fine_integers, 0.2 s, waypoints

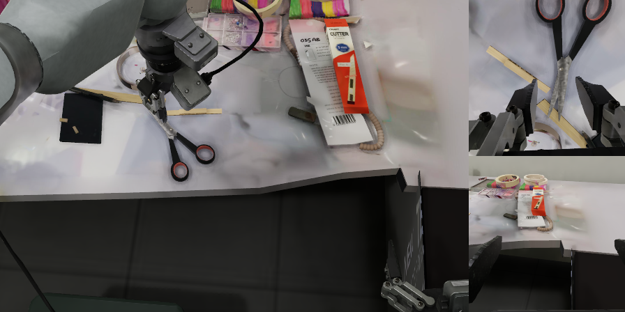R 416 -218 146, 95 13 -28, 13 -99 1, 100. L 630 148 57, 0 2 -100, -76 65 1, 35. Camera 105 7 972, 44 4 -90, 8 -100 0
41627,-21806,14590,-24501,-1766,-18435,10040,63042,14815,5681,-13031,28455,265,3542

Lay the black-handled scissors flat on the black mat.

41627,-21806,14590,-24501,-1766,-18435,10040,62139,14686,4933,-10718,29549,44,3598
